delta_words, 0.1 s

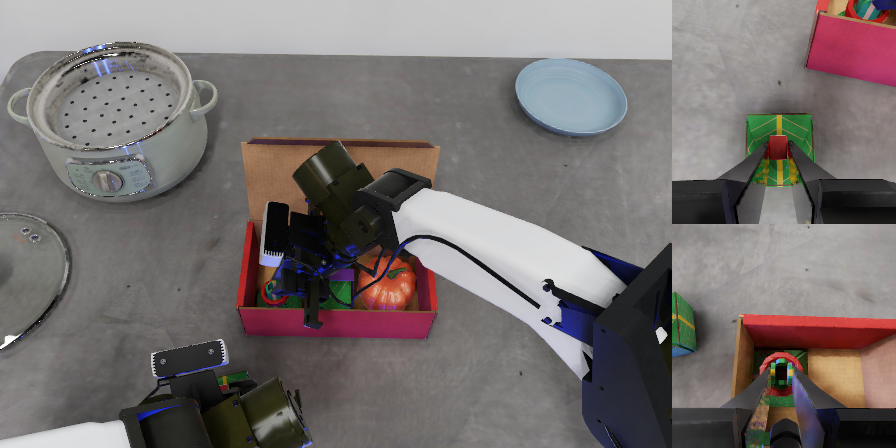R -63 606 330, -58 81 1, 0 -1 100, 15. L -119 624 192, -13 82 56, 97 0 22, 11. Camera 689, 1 82 57, 100 -1 0

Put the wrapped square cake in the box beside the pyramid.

R right 2 down 3 cw 1 tipright 1 close 15 L left 1 up 14 away 1 tipaway 0 close 11
